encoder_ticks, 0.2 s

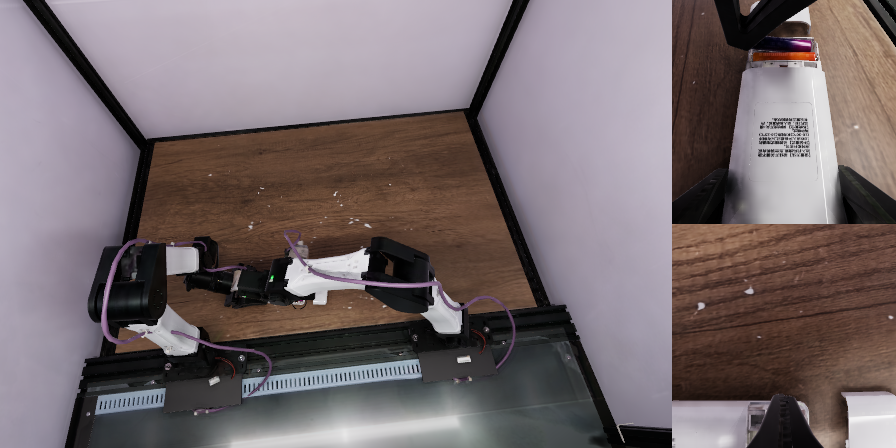R joints 75 120 87 -54 25 83, 171 61 36, 42 -9 -90, -15 -99 2, 0. L joints -3 96 30 -35 56 104, 163 160 14, -14 -82 -56, -99 17 0, 53. Camera -145 -25 921, 48 -3 -88, -11 -99 -2
2905,3418,3033,1430,2336,2992,0,2017,3145,2387,1652,2690,3228,53

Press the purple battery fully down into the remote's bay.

2920,3421,3025,1421,2294,2990,0,2019,3147,2388,1656,2674,3226,12
